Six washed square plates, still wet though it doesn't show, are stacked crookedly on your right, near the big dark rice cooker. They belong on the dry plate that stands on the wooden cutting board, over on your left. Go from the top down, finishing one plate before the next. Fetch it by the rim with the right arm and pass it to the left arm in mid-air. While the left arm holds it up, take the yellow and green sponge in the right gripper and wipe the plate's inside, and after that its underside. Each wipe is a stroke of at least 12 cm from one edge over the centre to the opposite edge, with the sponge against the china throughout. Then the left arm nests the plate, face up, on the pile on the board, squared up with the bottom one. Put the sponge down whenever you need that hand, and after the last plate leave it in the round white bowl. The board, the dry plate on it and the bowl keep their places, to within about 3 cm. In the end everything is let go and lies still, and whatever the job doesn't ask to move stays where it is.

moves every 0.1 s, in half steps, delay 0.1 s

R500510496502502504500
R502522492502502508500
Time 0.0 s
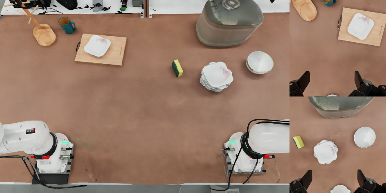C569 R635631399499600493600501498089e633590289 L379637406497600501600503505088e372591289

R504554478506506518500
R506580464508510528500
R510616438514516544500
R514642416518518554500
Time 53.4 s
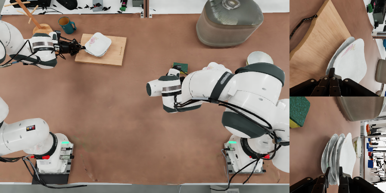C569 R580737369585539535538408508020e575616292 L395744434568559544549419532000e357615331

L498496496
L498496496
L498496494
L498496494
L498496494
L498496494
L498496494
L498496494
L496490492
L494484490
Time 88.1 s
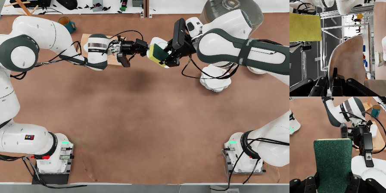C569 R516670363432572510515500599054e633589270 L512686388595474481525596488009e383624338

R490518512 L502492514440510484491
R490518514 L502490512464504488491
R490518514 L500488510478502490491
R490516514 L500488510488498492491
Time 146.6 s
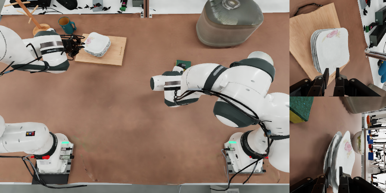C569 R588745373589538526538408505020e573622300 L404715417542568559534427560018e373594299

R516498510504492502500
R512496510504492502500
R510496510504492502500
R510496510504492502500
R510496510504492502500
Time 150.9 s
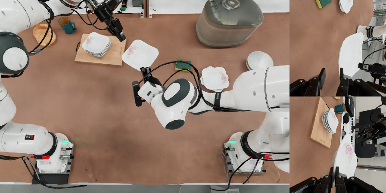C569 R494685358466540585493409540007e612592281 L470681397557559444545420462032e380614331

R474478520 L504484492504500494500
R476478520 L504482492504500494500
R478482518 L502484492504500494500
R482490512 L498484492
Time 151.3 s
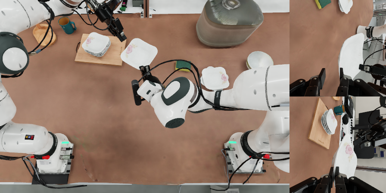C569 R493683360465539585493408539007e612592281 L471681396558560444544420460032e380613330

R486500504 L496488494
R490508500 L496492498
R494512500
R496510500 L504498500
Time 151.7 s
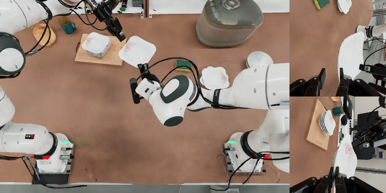C569 R491682360465539585492408538007e611592281 L470679396558560445544420459032e379612329

R498504502 L508498502
L506498502
R502496500 L504500502
R504496500 L504500502
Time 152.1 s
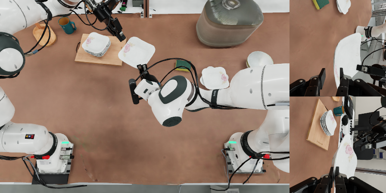C569 R491683361465539585491408538007e610593281 L470679395559559445543419460032e379612329

R504498500
R504498500
R504498500
R504498498
R504498498
R504498498
R504498498
R504498498
R504498498 L508506496502500498500
R504498498 L514510490504498498500
R504498498 L528524474508496496500
R504498498 L538536458510496494500
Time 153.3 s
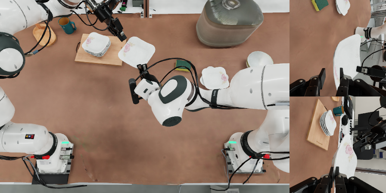C569 R491683361465539585492408538007e610593281 L473680396561559446542419459032e379611328

R504498498 L538540448508496496500
R504498498 L532538444506498500500
R504498498 L518524456
R504500498 L506514468
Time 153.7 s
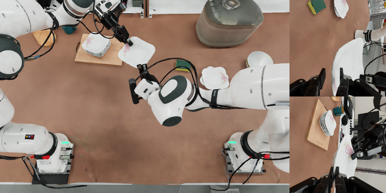C569 R491683361465539585492408538007e610593281 L480687390563558448540419458032e380610326

R504500498 L496502480
R504502498 L492496488
R504502498 L490494490
R504502498 L490494490
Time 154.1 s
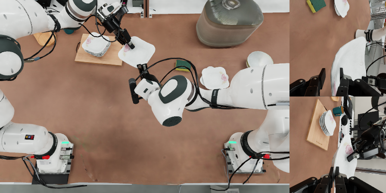C569 R491682361465539585492408538007e610593281 L481688389563558448541419458032e381609325

R504502498 L490494490504498502467
L490494490504498502467
L490496490502500502468
L490496492502500502483
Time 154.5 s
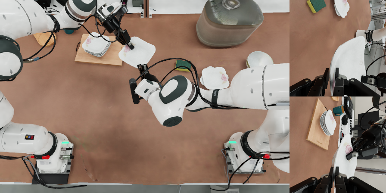C569 R491683361465539585492408538007e610593281 L481687388563559450541419457011e381608324

L492500496500500502489
L494502500500500500489
R502502504 L496504500500500500489
R502504504 L496504502
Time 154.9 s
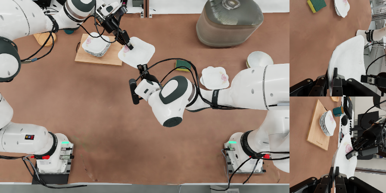C569 R491682360465539585492408538007e610593281 L480687387563559450542420457011e380607323

R502502504 L496502502
R502502504 L498502502
R502502504
R502502504500502498523
R502502504500502498523
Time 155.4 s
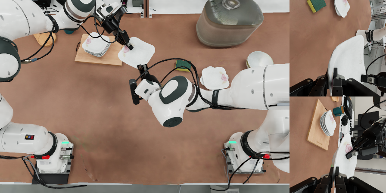C569 R491682360465539585492408538007e610593281 L480687387563559450541420457011e380607323

R502502504500502498523
R498504498498500498512
R494506494 L506494500
R494506494 L508492500
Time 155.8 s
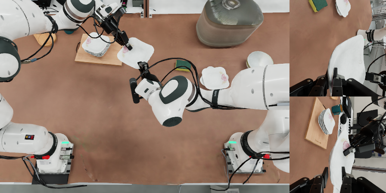C569 R492682361466538586493408537030e610593281 L479688387563559450542420457011e380607323

R494506494 L508492500
R494506494 L508492500
R494506494 L506494500
R494504496 L504496502
R494502498
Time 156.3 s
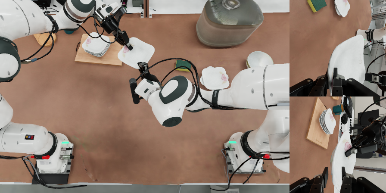C569 R492683361466539586492408538030e610593281 L480687387563559450541420457011e380607323

R498498494
R502494488
R514492476498500500500 L496502506500494500490
R526488468496500500500 L492502510502488498490
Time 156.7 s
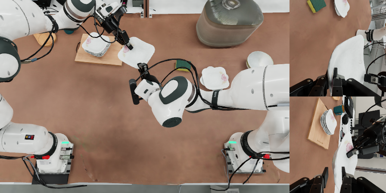C569 R491683359466540585491408539030e611592281 L480687387563559450541420456011e380607322

R558496470486504498540 L480502522508472492490
R588506476478508498540 L470500526512458488490
R620530503464512496540 L458498526514448484490
R644552529454516494540 L448500520518444484490
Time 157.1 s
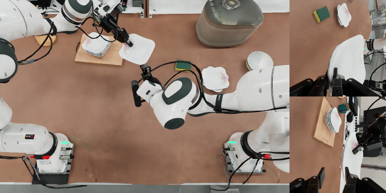C569 R498685356470549582491413549056e616591281 L479687394573558464544420460011e379604318

R660570557446518494533 L450500508516454488490
R666582571442520494520 L458502498512464492490
R662586577440520494508 L472502490508478496490
R656590577440522492500 L484500490504488496490
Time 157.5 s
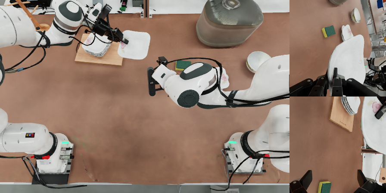C569 R521697366481574565494433574089e625590283 L473687397581556484548420464010e377598309

R644588583442520492500 L492500492502494496490
R634590587444520492500 L494498496502496496490
R618590593448520492500 L496498500502496496490
R582574574464514494500 L496498500502496496490
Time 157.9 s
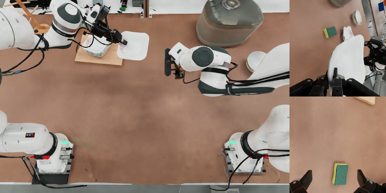C569 R543709378489592538501462592089e625590287 L473687396581556485549420464010e377597307

R574574586466514490500 L496498498
R546556566478510490500 L496498496
R560566582472512488500 L498498496
R576580596464516486500 L500496498
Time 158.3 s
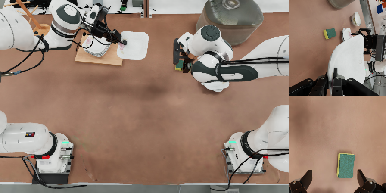C569 R552717386491597524506476597089e619592291 L472687396582555486548420465010e377597306

R582596598460514484500
R580608600464514484500
R552610576474510486500
R528606550480506488500
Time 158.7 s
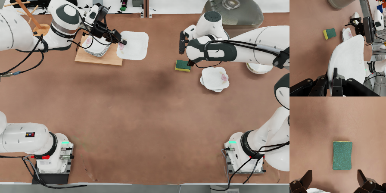C569 R566729400496600506513495599089e606599301 L472687396582556487548420464010e377596305

R508586524486504492500
R500562510490502494500
R498536504494502496500
R500518504
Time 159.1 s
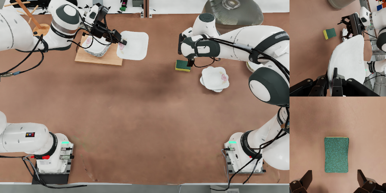C569 R566740403500600502513498599089e598605308 L472687396582556487548420464010e377596305

R504510504
R506508504
R506510502
R508510500
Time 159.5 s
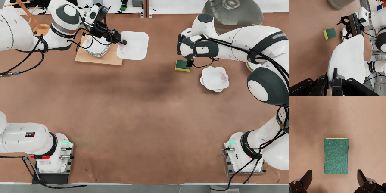C569 R566740403500600502513498599089e598606309 L472687396582556487548420464010e377596305

R506510500
R504508502
R502508502
R500506502
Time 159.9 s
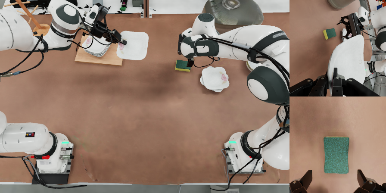C569 R567740403500600500514500599089e598606310 L472687396582556487548420464010e377596305

hold
hold
hold
hold
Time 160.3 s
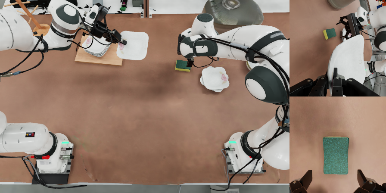C569 R567741403500600500514500599089e597607310 L472687396582556486548420464010e377596305

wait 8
R500508498
R500520498
R500548498500502500500
R500576500
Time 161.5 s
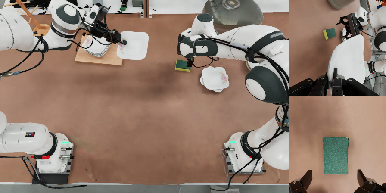C569 R567742403500600499514500599089e597608311 L472687396582555486548420465010e377596306

R502590502
R504594506502502500500
R502574508
R500552512
